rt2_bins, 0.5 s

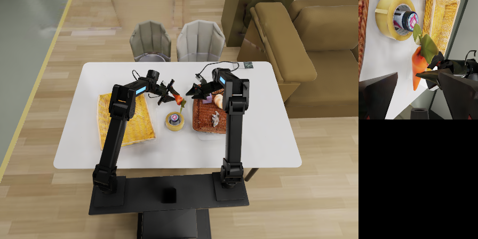R 463 -125 178, 1 83 -56, -20 55 81, 64. L 490 -49 137, 2 -81 -59, -39 54 -75, 31. Camera -145 -32 1052, 47 -2 -88, -5 -100 0

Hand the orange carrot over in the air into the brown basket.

0 128 131 126 128 128 128 82 130 118 129 124 122 119 255
